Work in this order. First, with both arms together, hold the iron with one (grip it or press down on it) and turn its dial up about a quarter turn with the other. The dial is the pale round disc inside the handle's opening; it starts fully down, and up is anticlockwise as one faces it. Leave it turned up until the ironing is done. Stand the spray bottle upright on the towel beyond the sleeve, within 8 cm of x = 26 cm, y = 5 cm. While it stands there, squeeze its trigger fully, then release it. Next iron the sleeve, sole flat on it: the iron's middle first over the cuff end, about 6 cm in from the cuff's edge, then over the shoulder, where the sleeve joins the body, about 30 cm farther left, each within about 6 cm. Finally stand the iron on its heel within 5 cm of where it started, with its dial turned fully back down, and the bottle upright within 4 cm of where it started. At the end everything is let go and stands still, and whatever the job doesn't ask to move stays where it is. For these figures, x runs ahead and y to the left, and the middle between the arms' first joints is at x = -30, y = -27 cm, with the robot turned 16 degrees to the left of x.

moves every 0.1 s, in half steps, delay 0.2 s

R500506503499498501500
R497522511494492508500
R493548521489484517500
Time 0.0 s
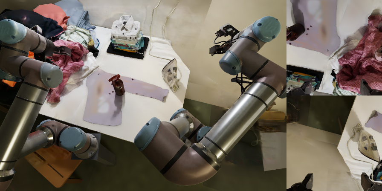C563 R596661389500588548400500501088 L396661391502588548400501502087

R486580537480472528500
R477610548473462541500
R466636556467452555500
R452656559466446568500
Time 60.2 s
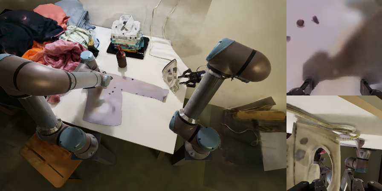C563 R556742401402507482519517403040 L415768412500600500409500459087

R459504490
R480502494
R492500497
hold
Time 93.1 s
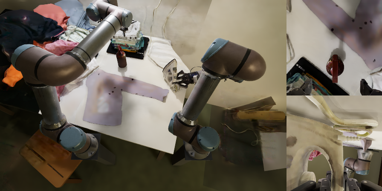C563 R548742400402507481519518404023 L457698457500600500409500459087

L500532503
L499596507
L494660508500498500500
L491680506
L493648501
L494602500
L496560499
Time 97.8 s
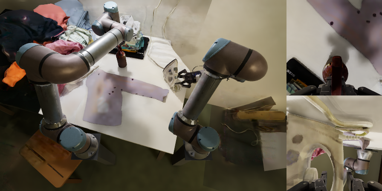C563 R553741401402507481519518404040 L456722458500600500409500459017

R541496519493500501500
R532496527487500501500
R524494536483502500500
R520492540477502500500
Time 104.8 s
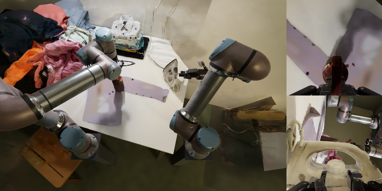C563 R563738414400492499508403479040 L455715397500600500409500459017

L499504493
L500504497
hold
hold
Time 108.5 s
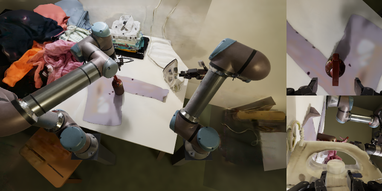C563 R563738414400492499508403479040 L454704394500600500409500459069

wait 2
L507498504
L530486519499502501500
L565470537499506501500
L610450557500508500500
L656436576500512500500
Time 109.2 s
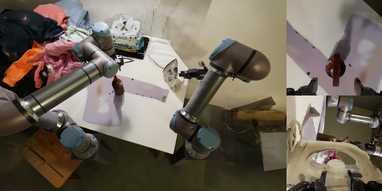C563 R563738414400492499508403479040 L455705395500600500409500459069

L699430590500516500500
L736428596500518500500
L690446573500514500500
L712452569500516500500
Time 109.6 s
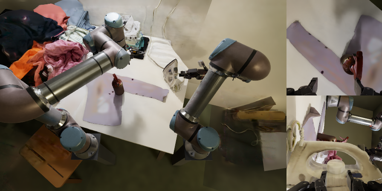C563 R563738414400492499508403479040 L472698403500600500407500463069

L727462562500516500500
L754470558500518500500
L705480542500514500500
L712490533500516500500
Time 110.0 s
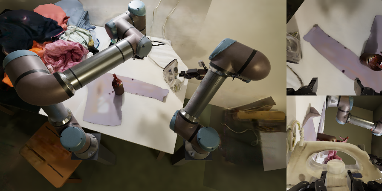C563 R563738414400492499508403479040 L501691413500600500405500470069

L709500521500516500500
L712508513500516500500
L702514506500516500500
L673518498500514500500
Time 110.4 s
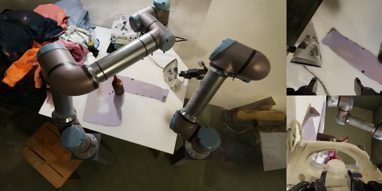C563 R563738414400492499508403479040 L524690417500600500403500476069

L630516495500510500500
L585512495500506500500
L550508496
L525504497
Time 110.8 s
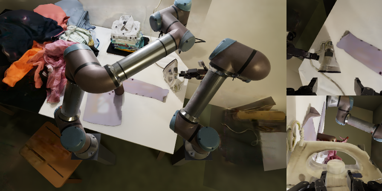C563 R563738414400492499508403479040 L545692418500600500402500482069

L513502499
L507500499
hold
hold
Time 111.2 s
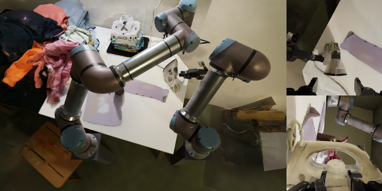C563 R563738414400492499508403479040 L550693417500600500402500483069

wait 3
L499524504
L497580511500504500500
L493634516
L489648517500506500500
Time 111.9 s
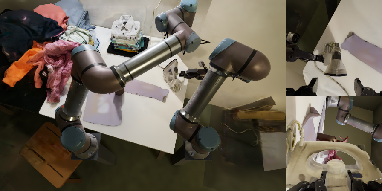C563 R563738414400492499508403479040 L550693417500600500402500483069

L489620511
L490580507
L493544504
L496522501
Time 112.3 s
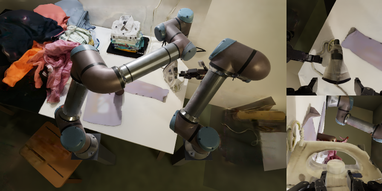C563 R563738414400492499508403479040 L549709419500600500401500484069

L497508503
hold
hold
L500496500
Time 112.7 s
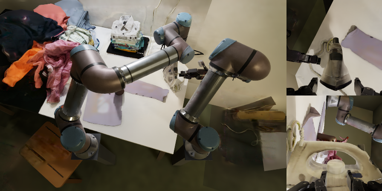C563 R563738414400492499508403479040 L549713419499600500401499485069

L500496500
L501496499
L501496499
L501496499
L501496499
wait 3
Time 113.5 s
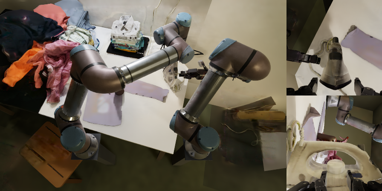C563 R563738414400492499508403479040 L549713419499600500401499485069

R500500500500500500516 L500498500500500500460
R500500500500500500516 L500498500500500500460
R500500500500500500516 L499500501500500500460
R500500500500500500516
R500500500500500500505 L499500501500500500460
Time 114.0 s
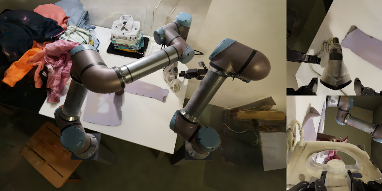C563 R563738414400492499508403479045 L549713419500600500401500485064

L499502501500500500460
L500502500500500500460
L500502500500500500460
hold
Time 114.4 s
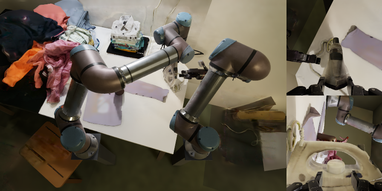C563 R563738414400492499508403479056 L549713419500600500401500485044

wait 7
R493502499499502496500
R477504494502504487500
R458504488502508476500
R441500485504512465500
R431498481507516459500
R431494481509518460500
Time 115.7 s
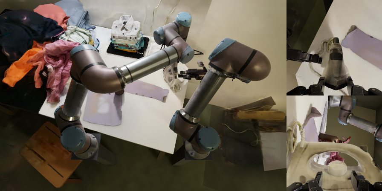C563 R560739414400497500503402479056 L549713419500600500401500485044

R444492485509516466500
R462492490506512477500
R477494494504506487500
R489496497501504493500
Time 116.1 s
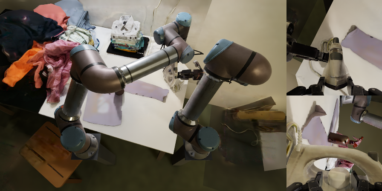C563 R553739412401512507486404476056 L549713419500600500401500485044

R493496499
R497498500
hold
hold
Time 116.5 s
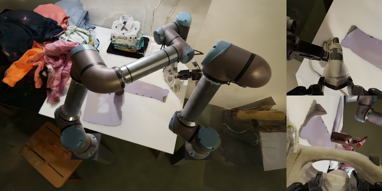C563 R550738411402516509482405476056 L549713419500600500401500485044

hold
hold
R500500500501500501487
R500500500501500501487
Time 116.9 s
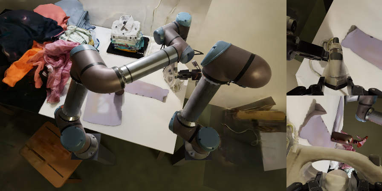C563 R550738411402517510481405476056 L549713419500600500401500485044

R500500500501500501487
hold
hold
hold
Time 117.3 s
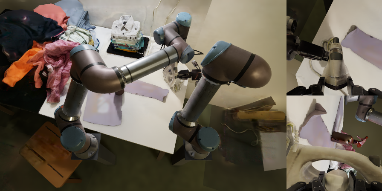C563 R550738411402516510482405475045 L549712419500600500401500485044

hold
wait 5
R500500500497496514500
R500500500494492528500
R500500500493490541500
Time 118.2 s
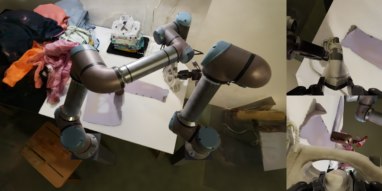C563 R550738411402516510482405475045 L549712420500600500401500485044

R500500500491488551500
R500500500491486557500
R500502500491486559500
R500502500491486559500
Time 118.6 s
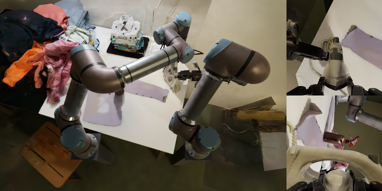C563 R550738411400499505500402478045 L549712420500600500401500485044

R500502500490486561500
R500500500493490547500
R500500503496494532500
R500500503497498520500
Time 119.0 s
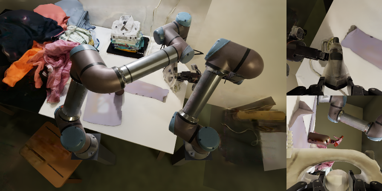C563 R550738411403478500522404482045 L549712419500600500401500485044

R500500503499498510500
hold
hold
R500500500500500500511
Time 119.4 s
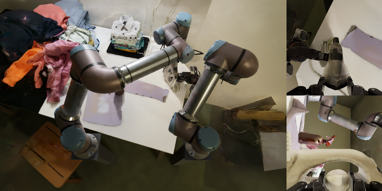C563 R550738411406467498533407483045 L549712419500600500401500485044

R501500499499500499511
R503500500501502490511
R506500500502504482511
R506500500506506475500
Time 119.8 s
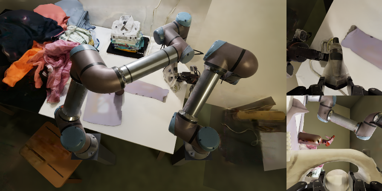C563 R550739411406467498533407484052 L549712419500600500401500485044

R506500500506506475500
R503498500506508466500
R501498499507510459500
R499496499507512451500
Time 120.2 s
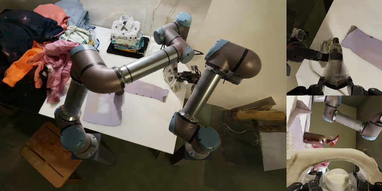C563 R551739411403475500524405482056 L549712419500600500401500485044

R497496497510514445500
R496496499510514442500
R493496499512514441500
R494496500509512455500
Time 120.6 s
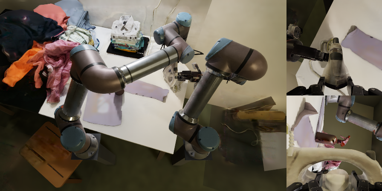C563 R551738411400494503505402479056 L549712419500600500401500485044

R497498500506508469500
R497498500504506482500
R499498499501502490500
R499500499
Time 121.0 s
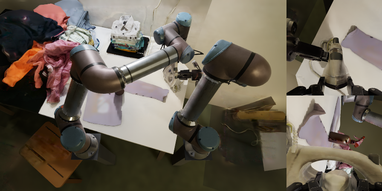C563 R550738411401514508485404475056 L549713419500600500401500485044

hold
hold
R499500499500500500488
R499500499500500500488
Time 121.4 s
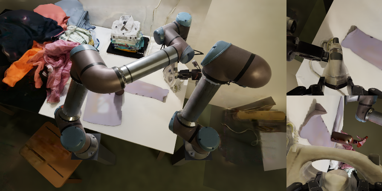C563 R550738411402517509481405475056 L549713419500600500401500485044

R500500500500500500488
hold
hold
R500500500
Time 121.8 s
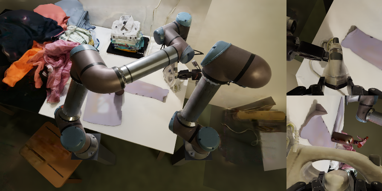C563 R550738411402517509481405475047 L549712419500600500401500485044

hold
R499502499
hold
R500500500
R500498503
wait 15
R500500500498498516500
R501500501496494530500
R501500501493490544500
R501500501491488554500
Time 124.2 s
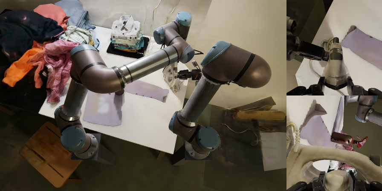C563 R550738411402516509483405475046 L549712419499600500401499485044

R500500500490488558500
R500500500490488561500
R500500500490488561500
R501500501490486561500
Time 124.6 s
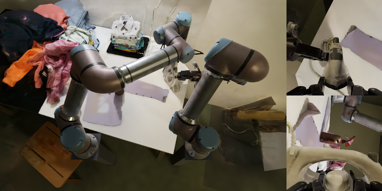C563 R550738411400496504503402478046 L549712419500600500401500485044

R501500501493490547500
R503500500496492532500
R503500500497496520500
R501500499499498510500
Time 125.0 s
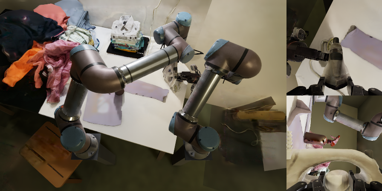C563 R550738411404471499529406483046 L549712419500600500401500485044

hold
hold
hold
hold
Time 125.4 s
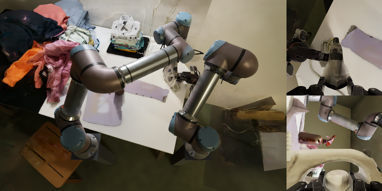C563 R550738411405467498532407483046 L549712419500600500401500485044

hold
R501500499499500501510
R503500497500500500510
R504500499500502492510
R507500499503504483510
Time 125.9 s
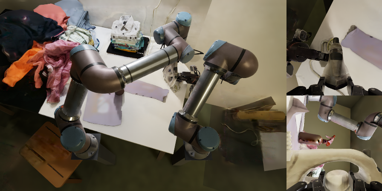C563 R550738411406467498533407483046 L549712419500600500401500485044

R508502500504506473500
R507502501506506475500
R504502501506508466500
R504500501507510459500
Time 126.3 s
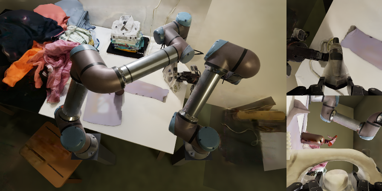C563 R551738411404474499526405483056 L548712419499600500401499485044

R500498500509512449500
R499498501510514445500
R496498501512516441500
R496498501510516439500
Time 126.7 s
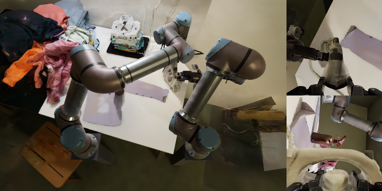C563 R551738411400491502508403479056 L548712419499600500401499485043

R496498501509512455500
R499498501506510469500
R500498503504506482500
R501500501503504492500
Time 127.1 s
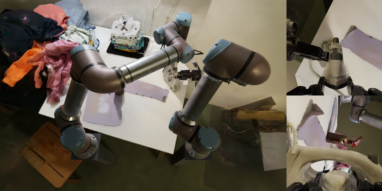C563 R550738411401511507488404476056 L548712419499600500401499485043

hold
hold
R501500501501500499489
R500500500501500499489
